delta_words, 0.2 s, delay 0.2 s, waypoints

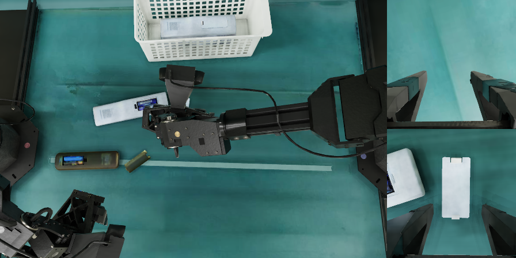R -29 787 248, 5 89 44, 99 0 -11, 42. L -180 689 -24, 28 96 -6, -26 2 -97, 39. Camera 809, 0 96 26, 100 0 0

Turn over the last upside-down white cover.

R right 4 down 11 away 5 cw 1 close 1 L tipaway 0 open 1
